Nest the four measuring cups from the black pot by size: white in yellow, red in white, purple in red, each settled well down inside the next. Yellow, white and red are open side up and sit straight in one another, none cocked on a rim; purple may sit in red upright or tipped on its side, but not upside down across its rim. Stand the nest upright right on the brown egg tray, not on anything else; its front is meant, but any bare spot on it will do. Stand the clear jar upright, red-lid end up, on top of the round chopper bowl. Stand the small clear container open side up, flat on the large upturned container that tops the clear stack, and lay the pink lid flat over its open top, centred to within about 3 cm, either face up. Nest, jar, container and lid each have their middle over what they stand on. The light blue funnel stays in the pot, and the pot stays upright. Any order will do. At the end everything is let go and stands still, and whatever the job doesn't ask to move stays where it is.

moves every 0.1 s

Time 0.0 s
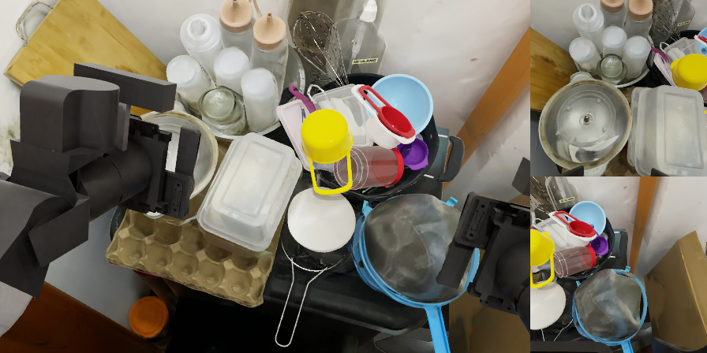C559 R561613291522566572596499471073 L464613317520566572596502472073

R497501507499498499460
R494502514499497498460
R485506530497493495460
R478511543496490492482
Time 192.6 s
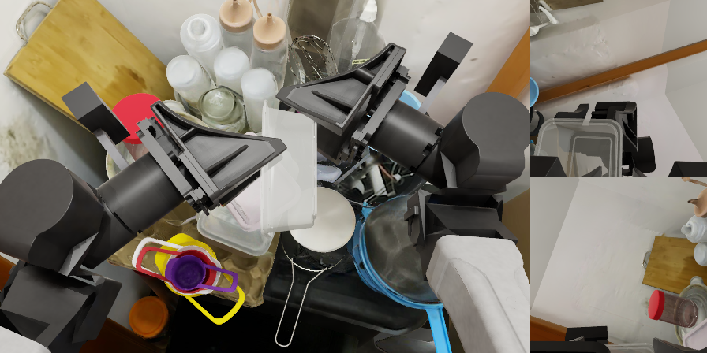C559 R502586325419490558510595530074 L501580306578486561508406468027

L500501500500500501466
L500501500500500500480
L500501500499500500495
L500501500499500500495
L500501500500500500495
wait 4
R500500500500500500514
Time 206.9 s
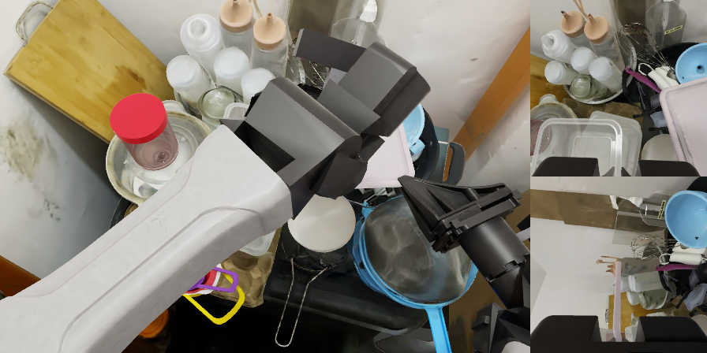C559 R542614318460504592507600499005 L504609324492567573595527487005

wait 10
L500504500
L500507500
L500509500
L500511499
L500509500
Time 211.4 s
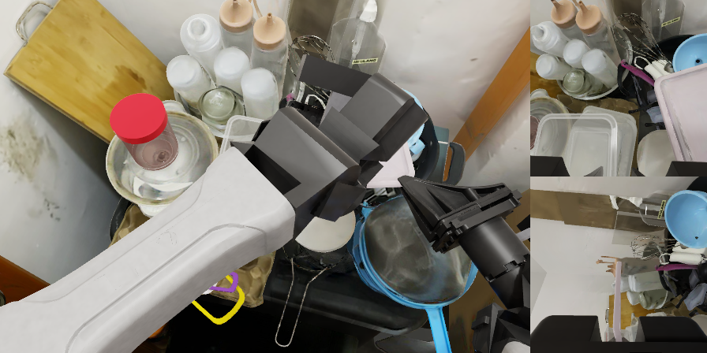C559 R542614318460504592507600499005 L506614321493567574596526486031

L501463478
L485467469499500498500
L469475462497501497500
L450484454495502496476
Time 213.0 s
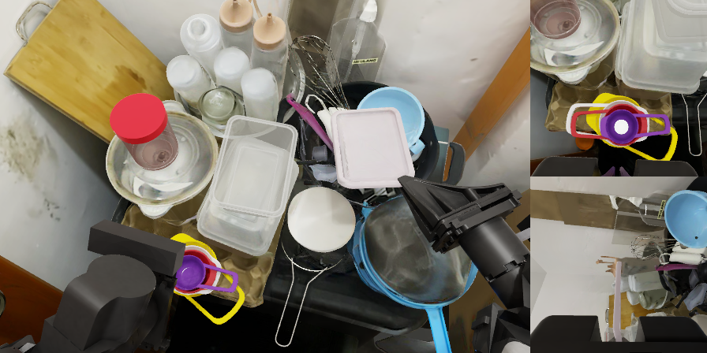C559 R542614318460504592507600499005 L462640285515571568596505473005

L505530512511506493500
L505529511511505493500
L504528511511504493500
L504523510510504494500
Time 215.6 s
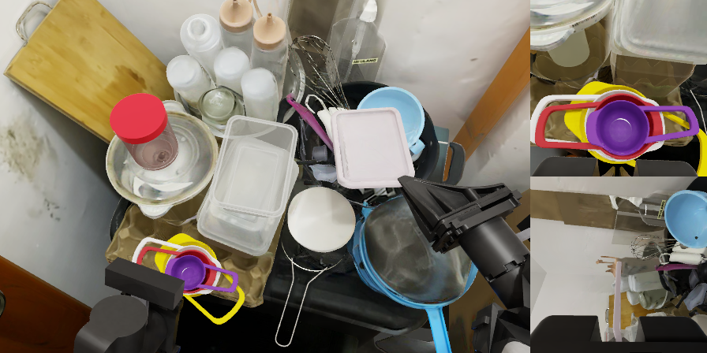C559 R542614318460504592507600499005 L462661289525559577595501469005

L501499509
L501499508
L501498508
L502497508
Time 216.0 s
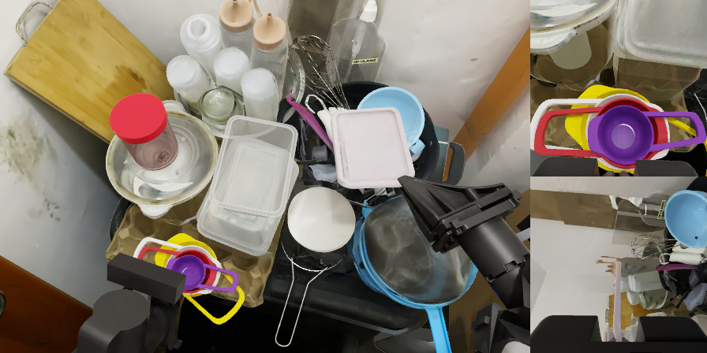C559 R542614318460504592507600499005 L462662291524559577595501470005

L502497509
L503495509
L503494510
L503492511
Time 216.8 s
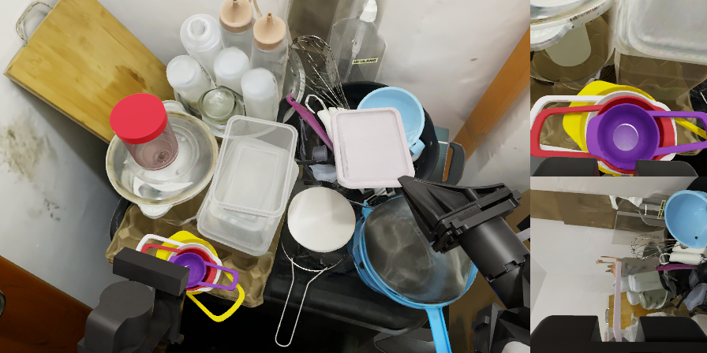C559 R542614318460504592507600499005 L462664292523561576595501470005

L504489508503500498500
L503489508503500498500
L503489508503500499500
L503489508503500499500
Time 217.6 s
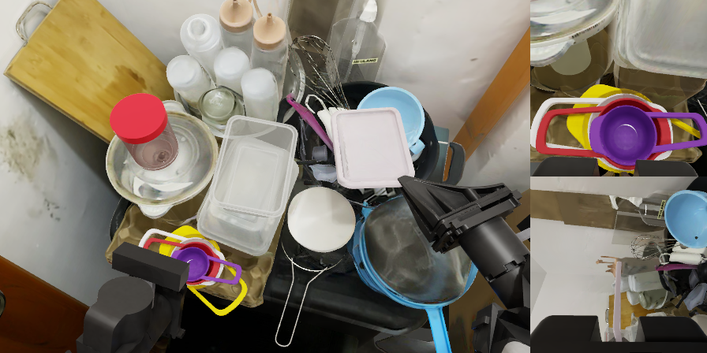C559 R542614318460504592507600499005 L463662294524559578595501470005

hold
hold
hold
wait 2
R496495499 L499500496
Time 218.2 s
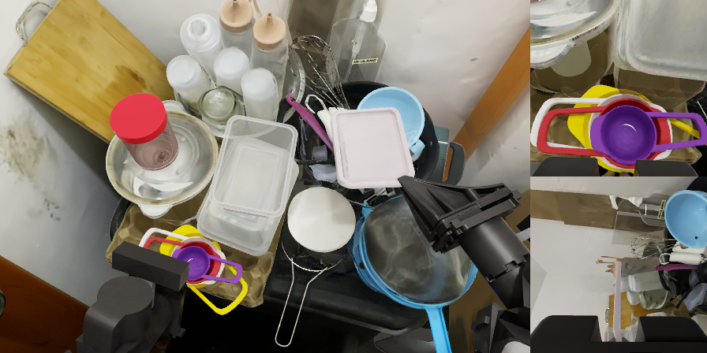C559 R542614318460504592507600499005 L463662295524558578595501470005

R492490498500501500495 L497499493
R482478495501503501495 L495497486
R475466492503505502495 L492499478
R465464489504505503495 L490493473495500502500
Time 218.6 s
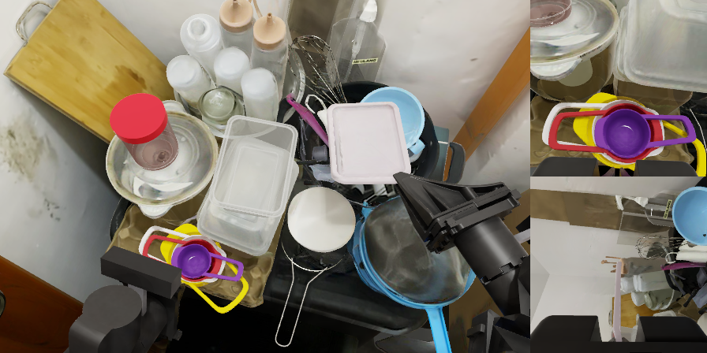C559 R537608316463502593507600501005 L463656294526551582595500469005

R462469489503507504495 L488489470491500503500
R461484489502510506495 L485483469489500504500
R459496489501512507495 L485479469489501504500
R458503489501514508495 L484479467490502504500
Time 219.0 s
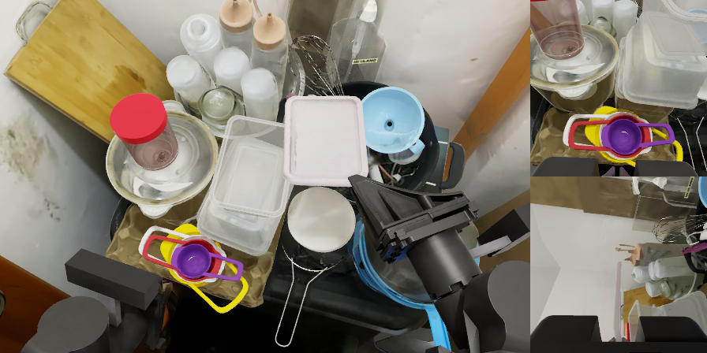C559 R521603311467498594504600503005 L461641290528547584595500469005

R459501489503515508495 L483478467491502504500
R462494489506517508495 L484478467491503504500
R464489489509518508495 L485476468492504503500
R471488491510518507495 L487480470493504503500
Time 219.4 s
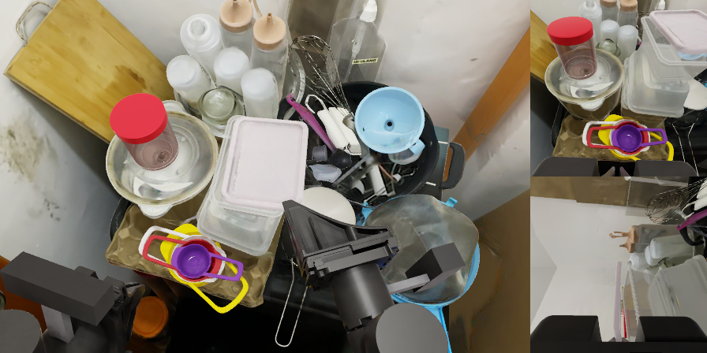C559 R502607305474498597500600503005 L456625285527544586595500470005

R478490493509517507495 L491484472493504502500
R491494498508515506495 L496496475492505502500
R497499501506512504495 L498505479491505502500
R502500501505509503495 L499514483490504502500
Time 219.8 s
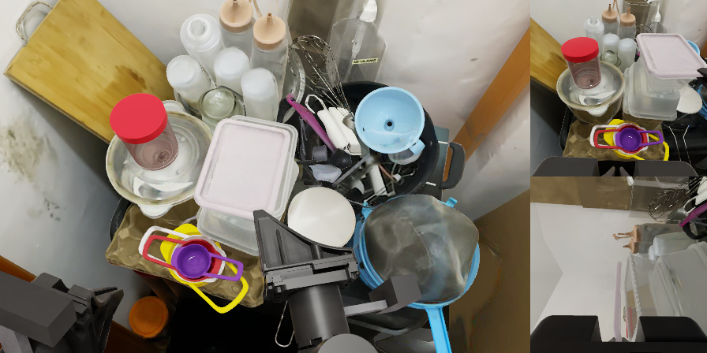C559 R496609303484493599498600506005 L454617281528542586595502468005

R501497500505506503495 L500517486490503502500
R500493499505503502495 L501517488491503501500
R499492499504501502495 L501516490492502501500
R499493499504501501495 L500515491492501501500
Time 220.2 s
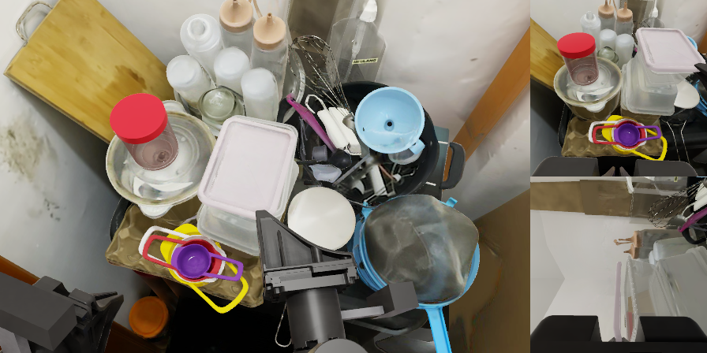C559 R496609304488492599497600508005 L454618280530544585594501466005

R498494498503500501495 L500514491493501501500
R498494498503500501495 L499513493494500501500
R498495498 L500509495495501501500
R498496499 L500506497497500500500
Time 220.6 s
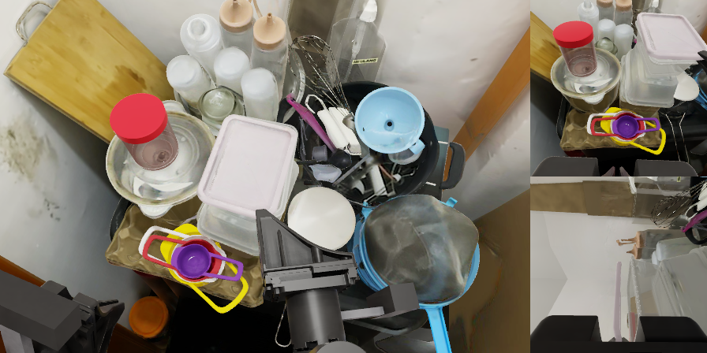C559 R496608303488490599496599510005 L454620278530549582594500466005

R498498499 L500504499
hold
hold
hold
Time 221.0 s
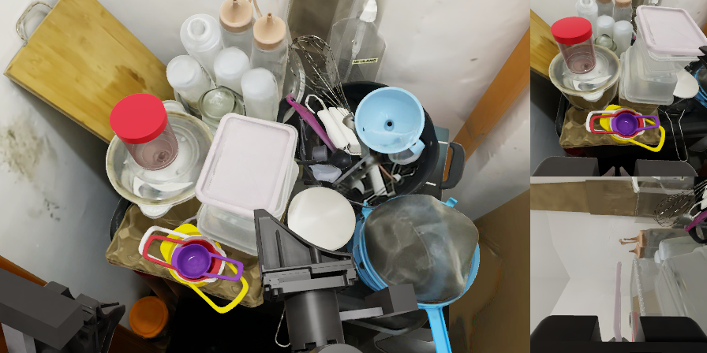C559 R496607303488489599496599511005 L454621278530550581594500466005

hold
hold
R502503500500499500495
R504505500500497501495
R505506500500497501495
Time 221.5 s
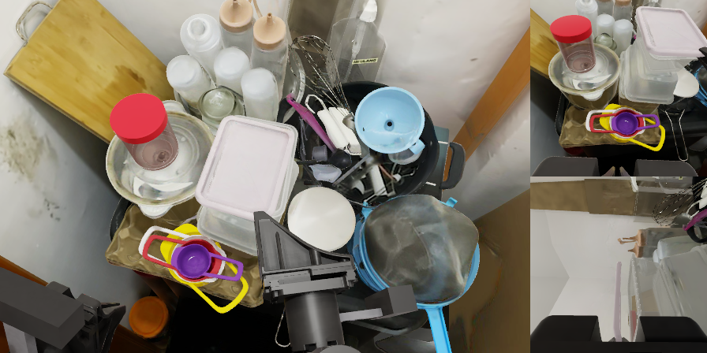C559 R496609303487489599496599510005 L454621278530550581594500466005

R505505500501496502495
R505503499501495503495
R504501499502495504495
R504500499502495504495
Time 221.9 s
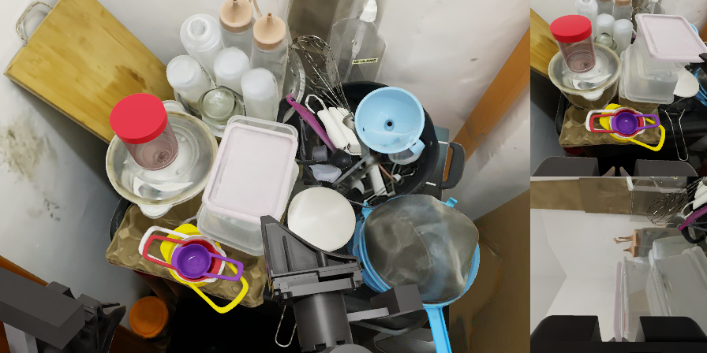C559 R498611303485489598495599510005 L454621277530550581594500466005

R502500499502495504495
R502500499501496503495
R501501499501497502495
R501503499
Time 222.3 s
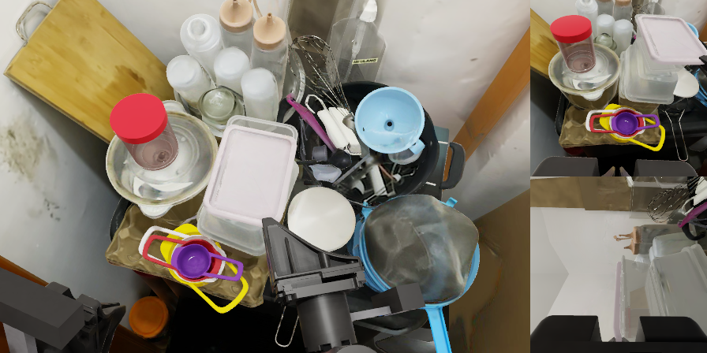C559 R498612303482488598494599511005 L454621277530550581594500466005

R501505500
R502506500
R502507500
R502507500
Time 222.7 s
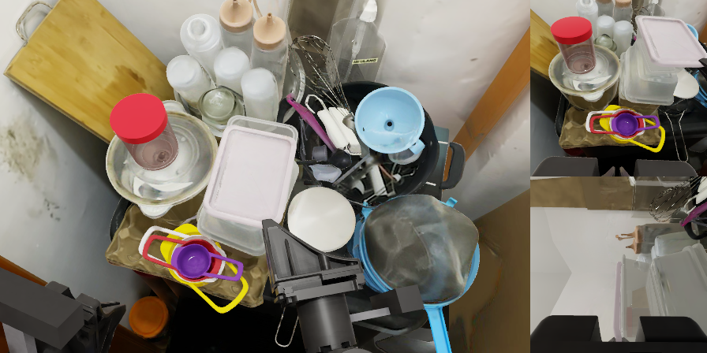C559 R498612302482486597493599513005 L454621278530550581594500466005

R501507501
R501507501
R501507501
R501507501
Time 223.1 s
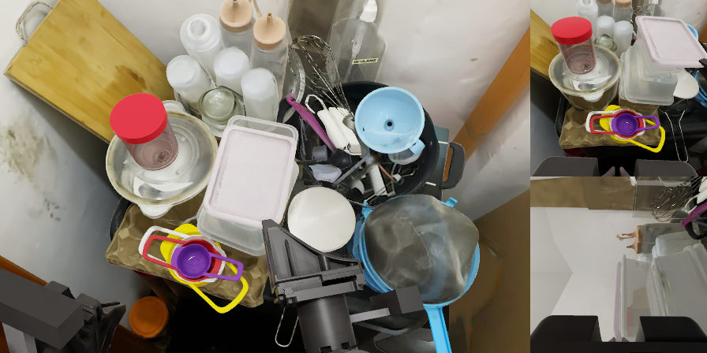C559 R498612302482485597492599514005 L454621278530550582594500466005

R501507501
R501507501
R501507501
R501507501
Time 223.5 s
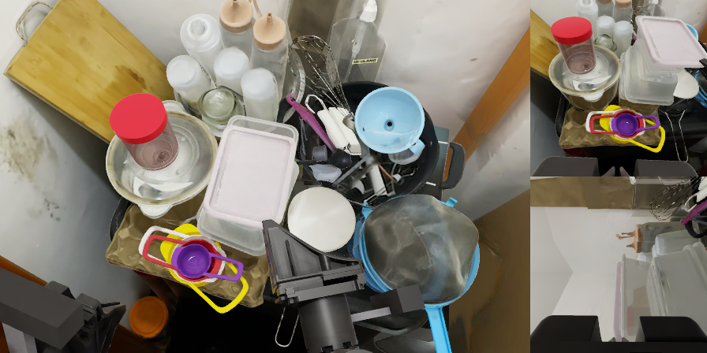C559 R498613302481485597491599513005 L454621278530550582594500466005

R501506501
R500506501
R500506501
R500506501
R500506501
R500506501
R500506501
R500500500500500500495
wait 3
R500500500500500500523
R500500500500500500523
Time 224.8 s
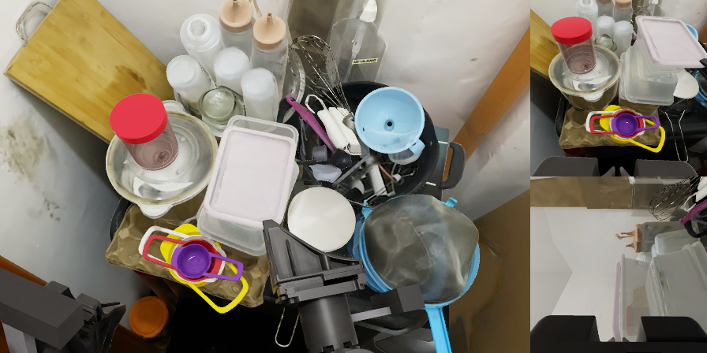C559 R498614302481487597492599511017 L454621278530550582594500466005

R500500500500500500521
R500490499503500501500
R500488499504500501500
R500488499504500501500
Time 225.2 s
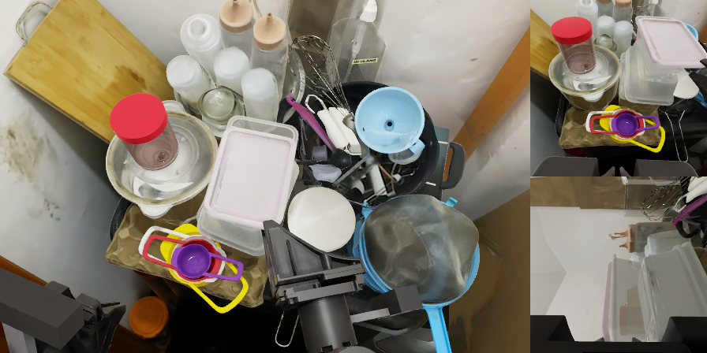C559 R498615302481489597492599510029 L454621278530550582594500466005

R500489499504500501500
R501490497503500501500
R502490494
R504491488500501500500
R505495482498502499500
R511500482494504494500
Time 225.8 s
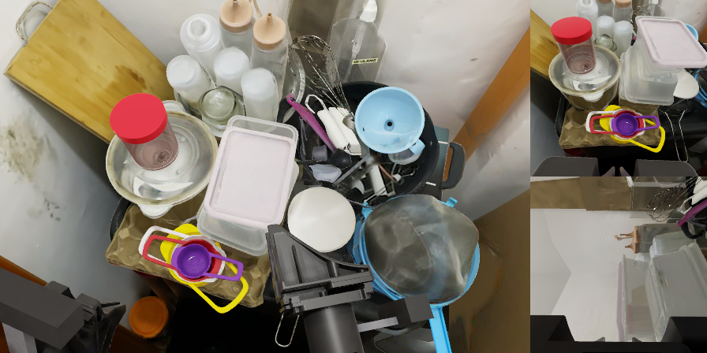C559 R500611299482488598492599511029 L454621278530550582594500466005

R517507485491506490500
R526514492485507483500
R534521497481509476500
R539526505476508471478
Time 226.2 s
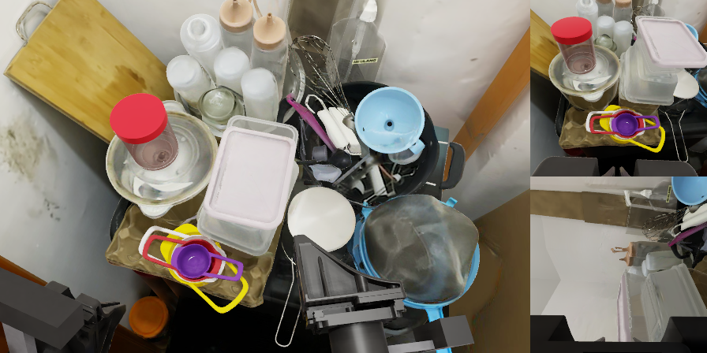C559 R509610296490498599507600503022 L454621278530550582594500466005

R536525509474504468478
R530530515469498466491
R526535518466493465507
R522539522462488464500
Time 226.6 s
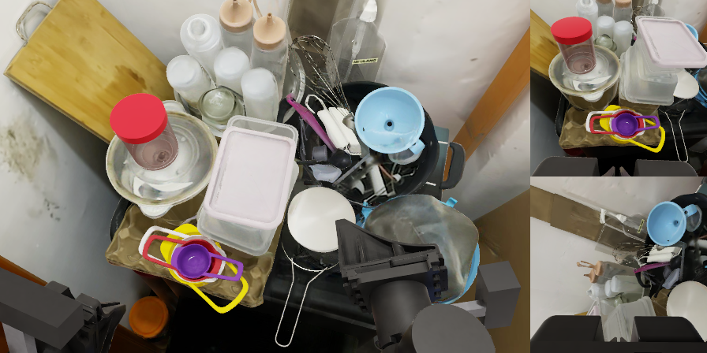C559 R522613303498525597537590477003 L454621278530550582594500466005

R521541522460485464500
R521539521460484464500
R522537520460483464500
R523537517462483465500
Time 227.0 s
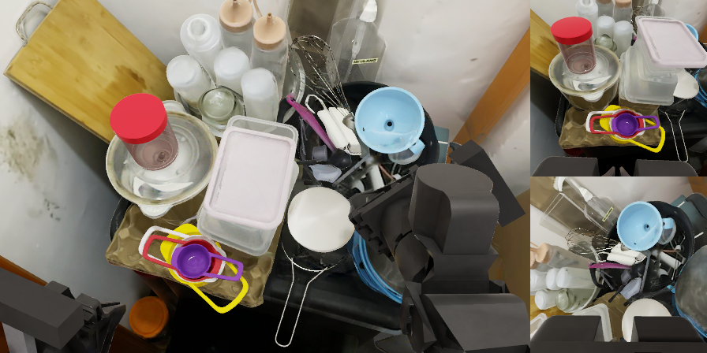C559 R528621316501559581568559456003 L454621278530550582594500466005

R525537515463484466500
R525540512466484470500
R523541511468483474500
R518542510471482479500
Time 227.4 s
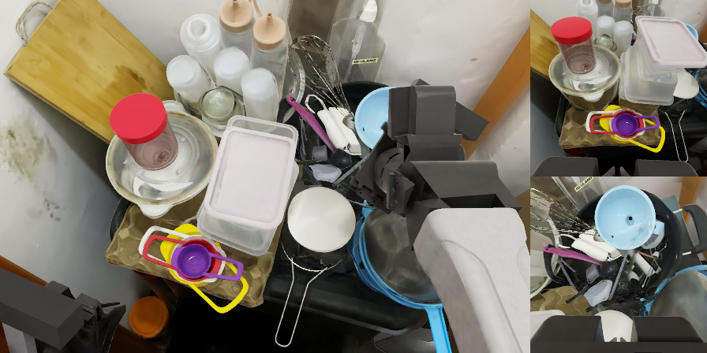C559 R534632324509580559586523456003 L454621278530550582594500466005

R513542510474481483500
R510536508478482487500
R507531507482484490500
R505521505488488493500
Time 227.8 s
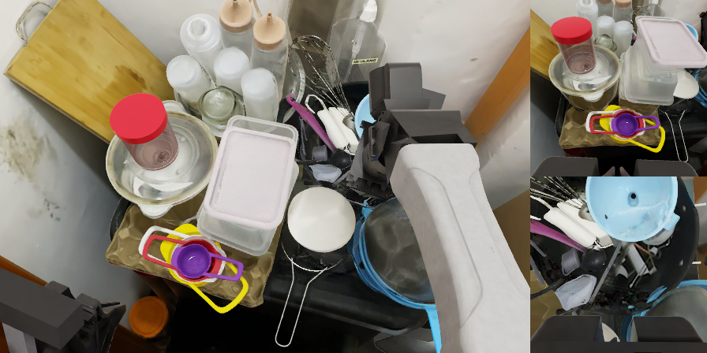C559 R537643329510590542594504467003 L454621278530550582594500466005

R504513503492491495500
R503506502495494496500
R502503503498496497500
R501502504
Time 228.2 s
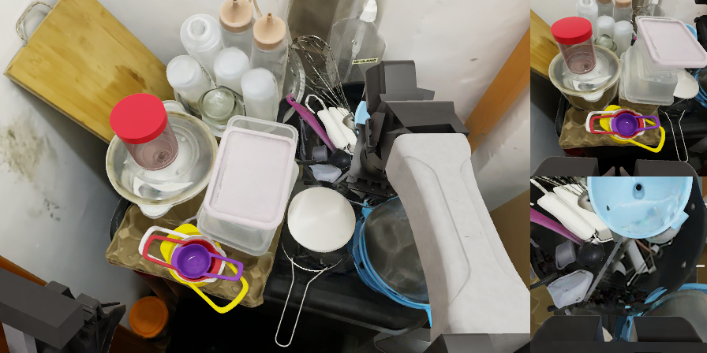C559 R537645328510592537596500473003 L454621278530550582594500466005

R501503504
R501503505
R501503505
R501502505
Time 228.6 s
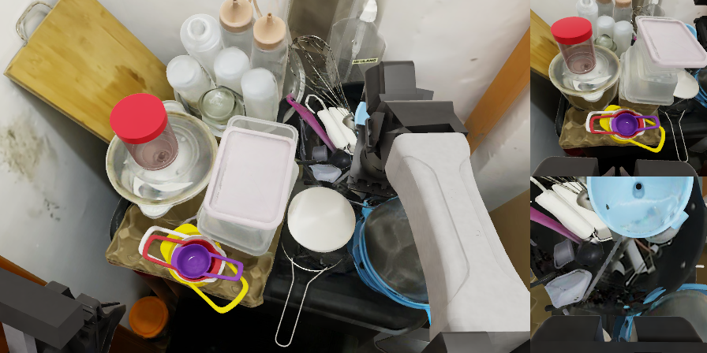C559 R538646328511592537596499473003 L454621278530550582594500466005

R501502504
R500500504
R500499504
R500498503
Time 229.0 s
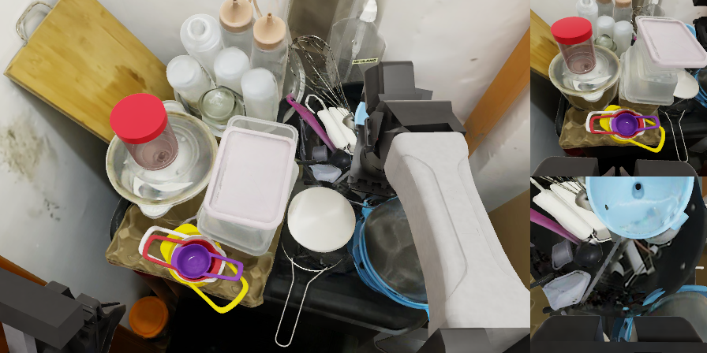C559 R538646329512592537596498474003 L454621278530550582594500466005

R500499503
hold
hold
hold
hold
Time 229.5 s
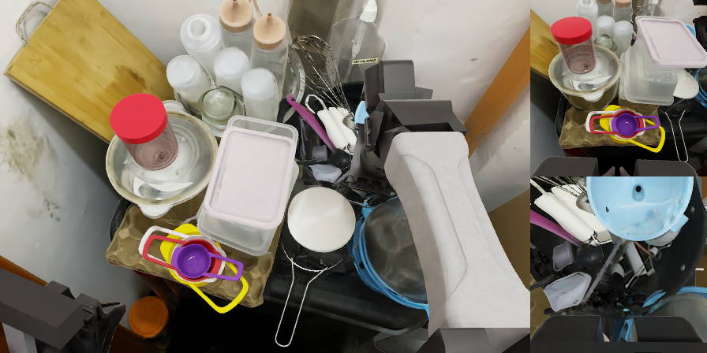C559 R538646329512592537596499474003 L454621278530550582594500466005

hold
hold
hold
R499501500499505503521
R499502501498510505521
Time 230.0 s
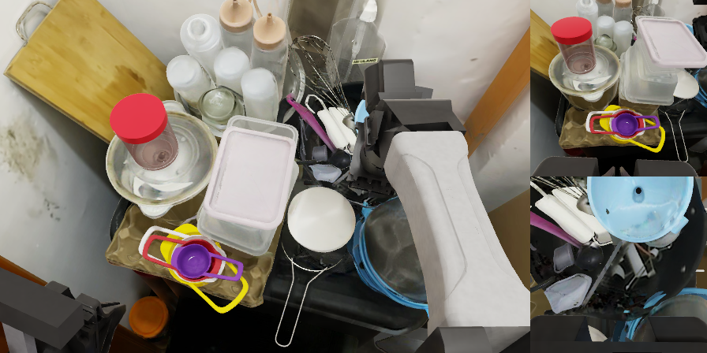C559 R538646330512592538596499472020 L454621278530550582594500466005

R497503501496518510510
R496505497493524514500
R496507494491529517500
R496508491489532519500
